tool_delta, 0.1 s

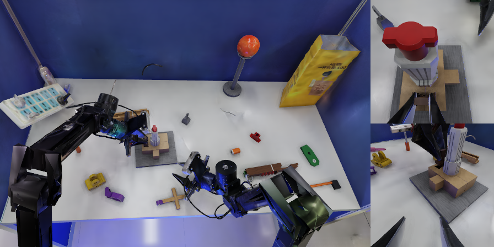R 43 800 327, -84 34 42, 45 0 89, 40. L -78 784 434, 71 70 11, 15 0 -99, 14. Camera 853, 7 84 54, 100 -8 0

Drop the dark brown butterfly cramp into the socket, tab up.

R500500500500500500501 L497501503500500500486
